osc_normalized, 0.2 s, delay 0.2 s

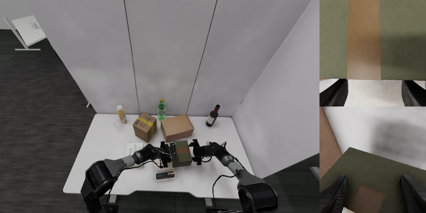R 326 -167 114, 32 42 -85, -90 -15 -41, 60. L 304 -34 114, 29 -45 -85, -96 -16 -25, 61. Camera -42 19 956, 66 2 -75, 4 -100 1

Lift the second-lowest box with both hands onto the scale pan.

[-0.023, 0.155, 0.015, 0.001, -0.018, -0.015, -0.23, -0.040, 0.167, -0.014, 0.022, 0.015, 0.000, -0.22]
